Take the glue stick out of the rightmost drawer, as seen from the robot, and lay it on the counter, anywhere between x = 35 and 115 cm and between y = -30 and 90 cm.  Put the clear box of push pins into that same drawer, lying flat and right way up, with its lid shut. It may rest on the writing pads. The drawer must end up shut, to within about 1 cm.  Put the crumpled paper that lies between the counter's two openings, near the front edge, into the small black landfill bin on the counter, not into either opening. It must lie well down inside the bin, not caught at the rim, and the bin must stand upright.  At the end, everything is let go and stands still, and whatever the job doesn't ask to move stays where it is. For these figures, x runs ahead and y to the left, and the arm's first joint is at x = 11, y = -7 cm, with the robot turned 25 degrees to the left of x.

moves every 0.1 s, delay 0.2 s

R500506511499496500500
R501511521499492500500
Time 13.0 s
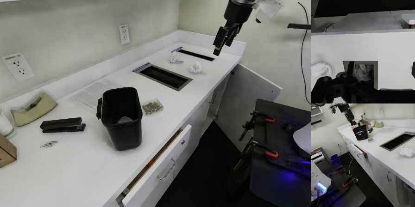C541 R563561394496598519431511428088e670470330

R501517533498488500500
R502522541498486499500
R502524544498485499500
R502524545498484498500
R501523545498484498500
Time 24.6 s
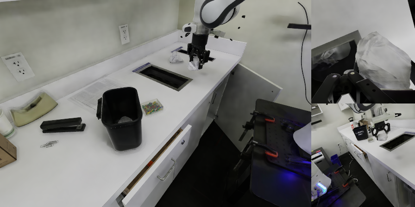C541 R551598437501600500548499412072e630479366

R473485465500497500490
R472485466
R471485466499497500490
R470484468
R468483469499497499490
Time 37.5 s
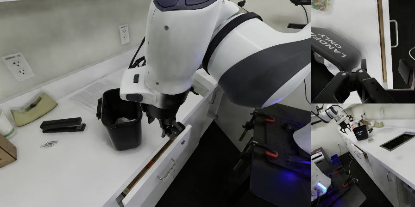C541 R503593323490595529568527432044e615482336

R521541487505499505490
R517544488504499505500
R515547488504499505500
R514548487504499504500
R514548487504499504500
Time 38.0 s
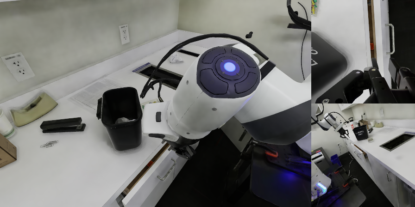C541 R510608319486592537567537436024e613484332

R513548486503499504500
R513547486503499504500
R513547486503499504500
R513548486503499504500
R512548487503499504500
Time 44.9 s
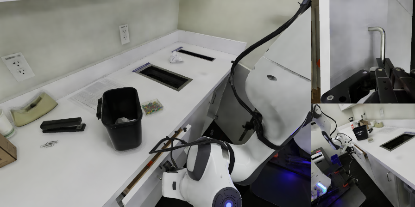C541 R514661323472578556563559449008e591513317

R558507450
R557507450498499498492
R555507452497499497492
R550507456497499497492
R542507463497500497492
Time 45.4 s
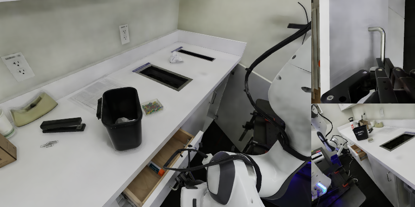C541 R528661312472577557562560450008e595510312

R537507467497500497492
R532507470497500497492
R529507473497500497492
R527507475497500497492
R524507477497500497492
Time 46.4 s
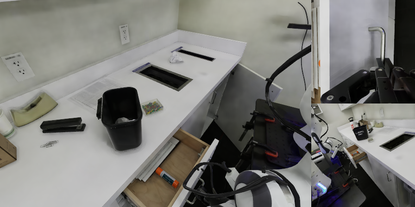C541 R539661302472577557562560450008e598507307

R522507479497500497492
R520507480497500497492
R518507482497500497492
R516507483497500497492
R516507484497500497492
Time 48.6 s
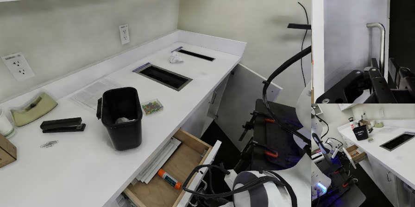C541 R540663301474580555564557449023e597509308

R502497500
R505484492500501501500
R509472485500502500500
R509460484497509499500
R510451489495516498500
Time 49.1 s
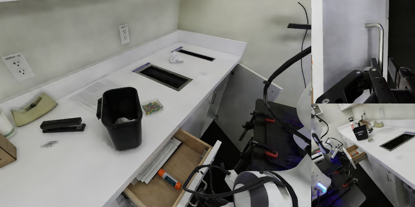C541 R540662299475580554564556447023e598507308

R508450497493521498500
R507452505492524498500
R506458510491525498500
R505462512491525498500
R503468513491525498500
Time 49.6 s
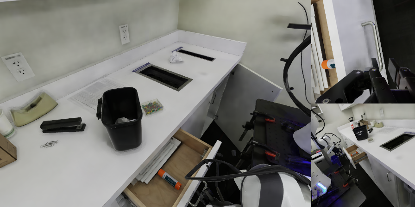C541 R541647293490586550549548427023e603499313

R501471514491525499500
R498476515491526500532
R495480517491526500532
R490486519490526501529
R486490519490526502519
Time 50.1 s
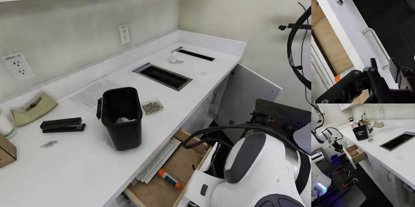C541 R539637297505592538523536409036e605493321

R480496520490527504510
R476500520490527505500
R474502520491528506500
R473504520491528506500
R472506520491528507500
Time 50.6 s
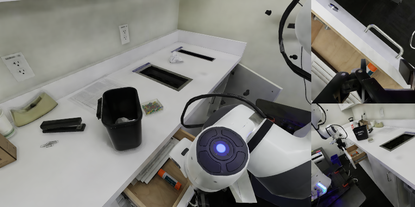C541 R532635304511597522492523403055e604492329

R471508521491528507500
R470511522492528507500
R470513522492529507500
R471522520493527507500
R472530518494526507500
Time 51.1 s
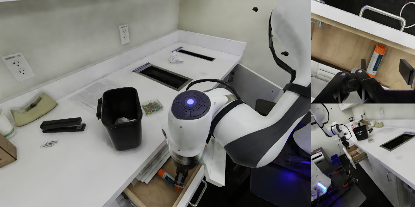C541 R521635312507600507459509409055e602493335

R481527512496518505500
R488531506498512503500
R493531502499508501500
R494530501499506501500
R495527501500505500500
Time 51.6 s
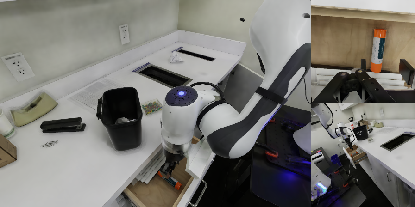C541 R515643317501600500442501419055e597498338

R495524502500504500500
R496521501501504500500
R496518501501503500500
R497517501501503500500
R497516501
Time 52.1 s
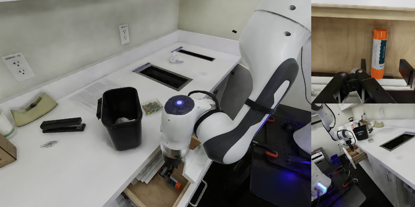C541 R515651317500600499440499420055e594502338

R498516501501503500500
R498516501
R498513501
R498510501
R498507501
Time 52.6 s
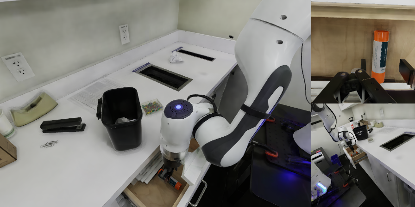C541 R514654317500600498439499421055e592505338

R498506501
R498505501
R499504501
R499502502
hold
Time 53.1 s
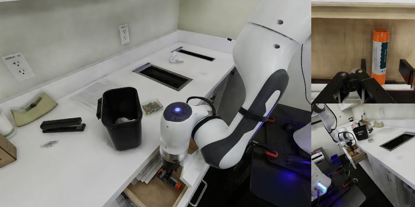C541 R514656317500600499437500422055e591506337

hold
hold
hold
hold
R501506499
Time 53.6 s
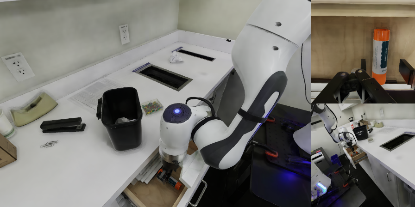C541 R514656318500600500438500422055e590507337

R501513499
R501520499
R499525498
R498526498
R497525497
R497517498
R497510498
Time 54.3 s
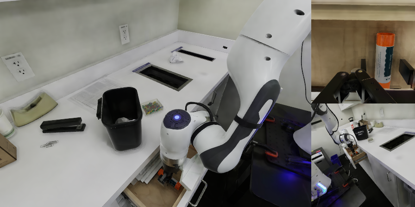C541 R515663317501600500438500422055e588511337

R497504499
R497501499
R498500499501499501460
R499500500501499500460
R500501499500499500460
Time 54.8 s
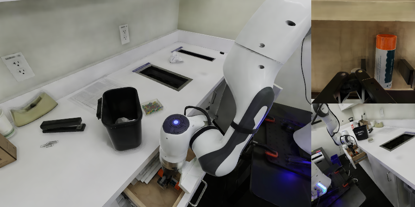C541 R514666317501600500438500422052e587513336

R500501500500500500460
R500501501500500500468
R501501501500500500473
R501501501500500500473
R501501500500500500473
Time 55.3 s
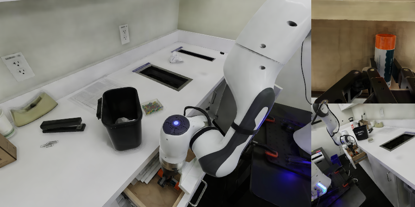C541 R514666317500600500438500421027e587512336

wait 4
R501489500
R501477500
R501458500
R501441500
R505437500
R510439501
R514456500499500497490
R516472500498501497490
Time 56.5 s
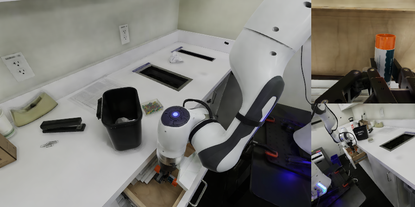C541 R510653317497600501439500421027e590507336

R516484499498501496490
R514490499498501496490
R512490498498500497490
R511489497498500497490
R509489498
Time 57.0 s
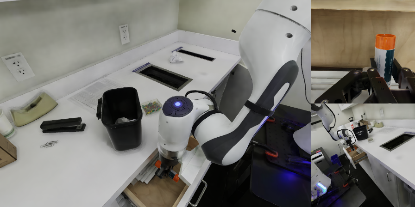C541 R512649317498600501438500421027e594502337

R506491500
R503494501
R502498501
hold
R500502500
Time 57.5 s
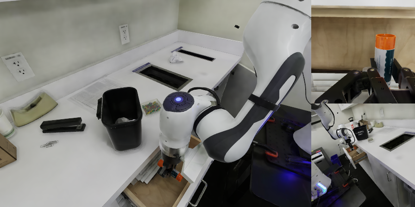C541 R514645317501600500438500421027e595500338

R498502499
R497502499
R497502499
R497502499
R497502499
R497502499
R497502499
R497502499
R497502499
R497501499
R497502499
R498502499
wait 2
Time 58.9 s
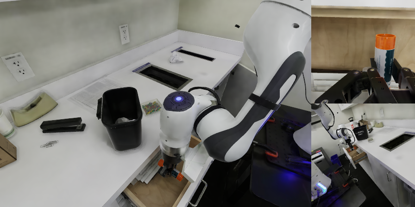C541 R514646317501600500438500421027e596500338

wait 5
R500485502
R500470502500499500490
R501447504500498500490
R505428505500496499490
R509424516500495499490
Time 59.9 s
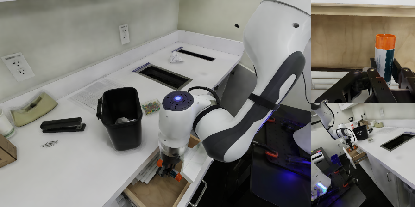C541 R511640316499600500439499421027e599496338

R514428526501495498490
R519449539501496498490
R522468547501496497490
R523485550500496497490
R522493551500497497490
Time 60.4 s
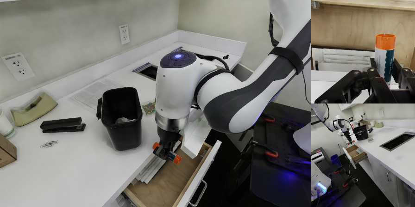C541 R510620324498600500443499418027e607488341

R520496550500497498490
R519495549500497498490
R517493549500497499490
R517492549500497499490
R516492549500496499490
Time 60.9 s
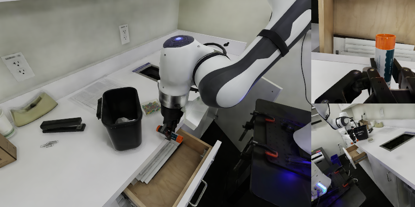C541 R514619342500600500446500416027e610486347

R516492549500496499490
R516492549500497499490
R517493548500497499490
R517493548500497499490
R517492547500497499490
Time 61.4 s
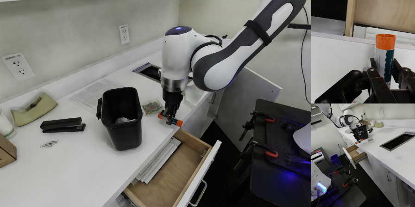C541 R516619363500600500449500414027e612485353

R516492547500497499490
R515492547500497499490
R514492548500496499490
R512492548500496499490
R511495546500497499490
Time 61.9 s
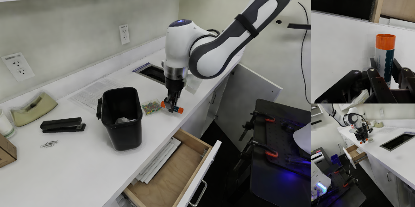C541 R519618379499600500452500412027e614485357

R510498541500497499490
R508501532
R506509521
R503514512
R502517507
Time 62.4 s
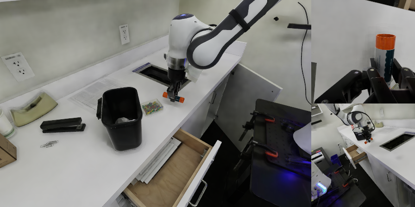C541 R521618393499600501454500411027e615485361

R501516506
R500513507
R500511507
R500509507
R500509507
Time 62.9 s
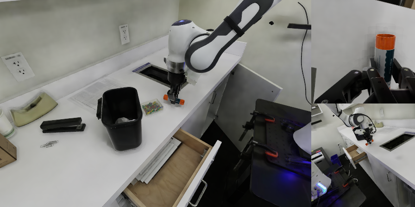C541 R522623394500600500455500411027e612488363

R500509506
R500507506
R500505506
R500502506
R500501507
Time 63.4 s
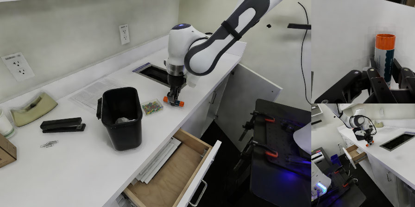C541 R522626394500600499455499411027e611489364

R500500506501499500523
R501500506501499500523
R501500505501499500523
R501501504500499499515
R501501503500499499506
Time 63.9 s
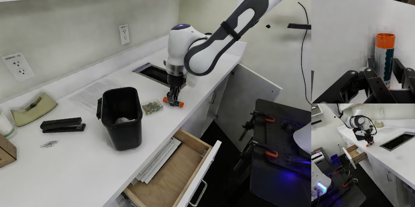C541 R522626395500600500455500411045e611489364

R501501502
hold
hold
hold
hold
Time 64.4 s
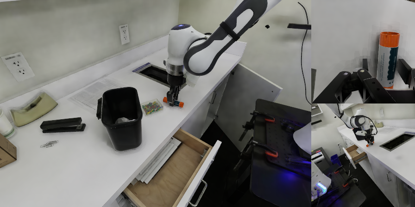C541 R522626396500600500456500410051e611490364

R501499498
R501499498
hold
hold
hold
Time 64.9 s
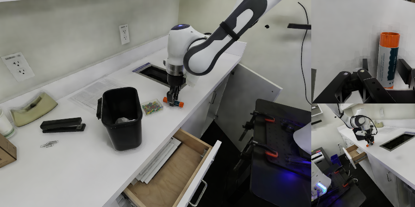C541 R522626396501600500456500410051e611490364

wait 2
R500485500
R500471500
R492463497500493501537
R486459494500486501537
R480469490500479501534
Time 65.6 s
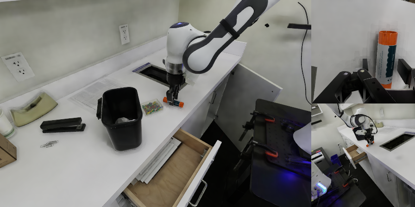C541 R521622396501600500457500410053e611489364

R476481489500475500524
R474492489500473500515
R472499490500472500506
R469505491500472500500
R468507491500471500500
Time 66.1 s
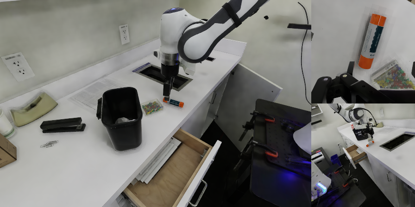C541 R512613391500600500488500401088e611489363

R467509491499471500500
R468510492499472500500
R476508495499480500500
R478509496499482500500
R481510496499483500500
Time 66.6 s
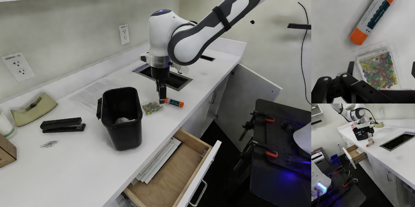C541 R503614388500600500519500402088e607493365

R482509495500483500500
R484509496500486500500
R486509496500488500500
R487509496499489500500
R488509496499490500500
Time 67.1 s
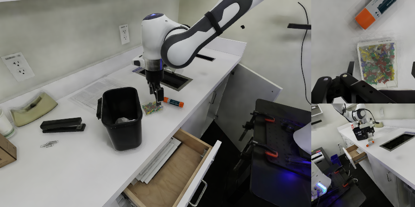C541 R498617387501600501537500407088e603498367

R488509496499490500500
R489509496500490501500
R492507496500493501500
R494505496500495501500
R495503497500497501500
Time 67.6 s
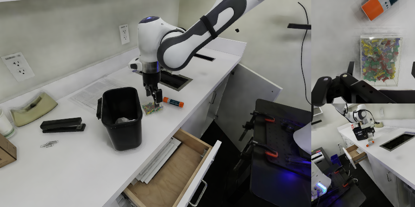C541 R495619386501600500545500411088e601500367

R495502498
R496503498
R496503497
R497503497
R497503498
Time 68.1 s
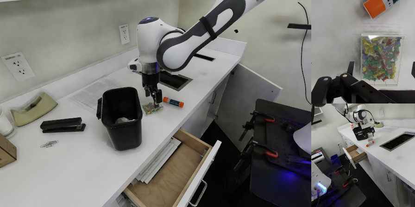C541 R495619386501600500547500412088e601501368

R497502499
R497501500
R497500500
hold
hold
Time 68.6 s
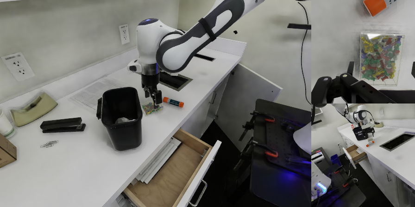C541 R494620385500600500548500412088e600501368

hold
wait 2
R501509501500499500500
R500517500
R500524499500497500500
R499528499500497499500
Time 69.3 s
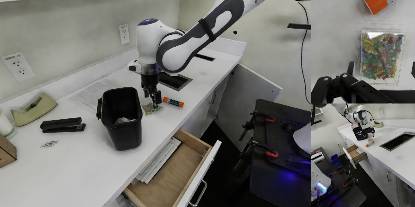C541 R494621385500600500548500412088e599502368

R499521500
R499512500
R498503501
R498499501
R499497501500499500460
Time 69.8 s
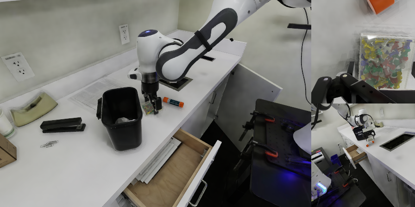C541 R494628385501600500550499413088e597506369

R500498501500499500460
R501499501500500500460
R502500500500500500460
R502500500500500500460
R502500500500500500460
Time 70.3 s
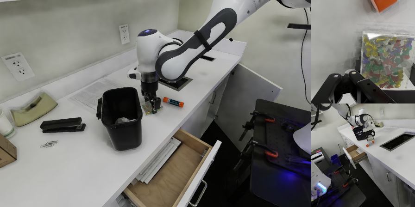C541 R493628385500600500551500414070e597506369

R502500500500500500460
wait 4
R502487500
R502475500
R502465500
R503458499
R505466497
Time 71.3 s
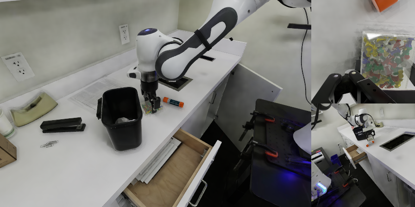C541 R492624386499600501551501414070e598504368

R505476496
R506487495
R506494494497500498490
R506496494497500498490
R505495494497501499490
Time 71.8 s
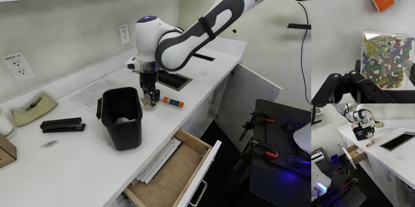C541 R492618387499600502551502414070e600501367

R504495495
R503495497
R503496498
R502497499
hold
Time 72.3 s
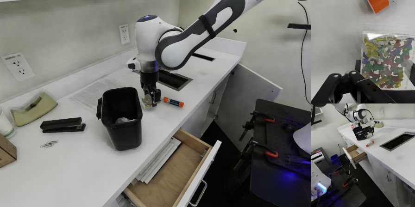C541 R493617386500600500550500414070e600501368

hold
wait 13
R505500490500505500490
R513500480500510500490
R521500468501515500490
R526498460501518500490
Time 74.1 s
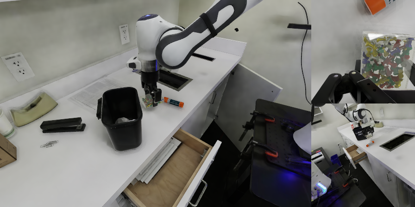C541 R495617384501600499548499412070e602499366

R530496456502520500490
R532494457502521500490
R533494459502522501490
R534495461502522501490
R534495463502522501490
